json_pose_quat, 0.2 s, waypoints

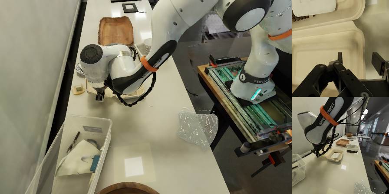R 711 -135 89, 3 -39 -92, 27 89 -37, 55. Camera 651 474 716, -17 -64 -75, -97 25 0
{"arm": {"position": [0.711, -0.135, 0.089], "rotation": [0.043, 0.129, 0.971, -0.197], "gripper": 0.055}}

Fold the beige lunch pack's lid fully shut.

{"arm": {"position": [0.728, -0.133, 0.076], "rotation": [-0.083, 0.145, 0.969, -0.180], "gripper": 0.054}}
